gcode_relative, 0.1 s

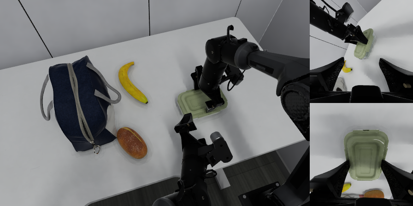R 346 -271 63, 0 0 -100, -100 -3 0, 85. L 240 -192 86, 82 -43 -36, -52 -32 -79, 100. Camera 30 -6 671, 49 -15 -86, -29 -96 0

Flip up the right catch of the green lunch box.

T1 G91 G1 X-4.0 Y-1.2 Z0.6 A-0.2 B0.0 C-4.5 S79.7
T2 G91 G1 X0.2 Y-0.2 Z-7.0
